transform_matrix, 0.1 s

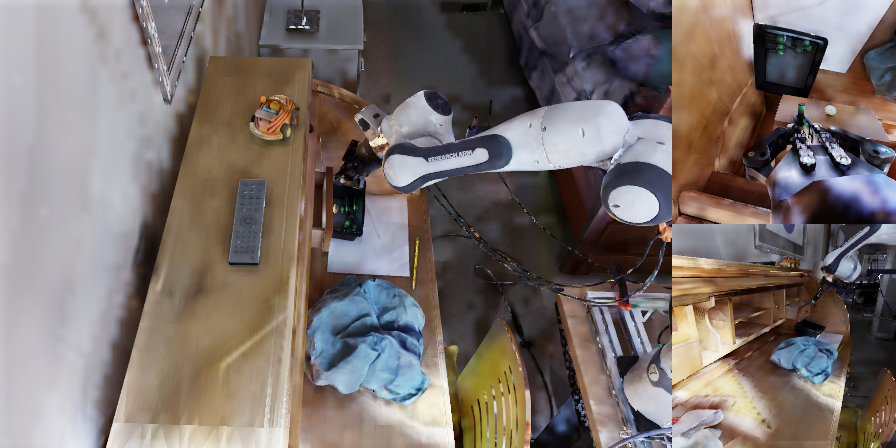R 697 -445 230, 56 -15 -82, -6 97 -22, 9. Camera 701 466 1209, 0 -62 -79, -100 -2 1
matrix: -0.828 -0.061 0.558 0.697 -0.170 0.975 -0.146 -0.445 -0.535 -0.215 -0.817 0.230; gripper: 0.009

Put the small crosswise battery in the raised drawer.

matrix: -0.806 -0.021 0.591 0.715 -0.100 0.990 -0.101 -0.421 -0.583 -0.140 -0.800 0.270; gripper: 0.000
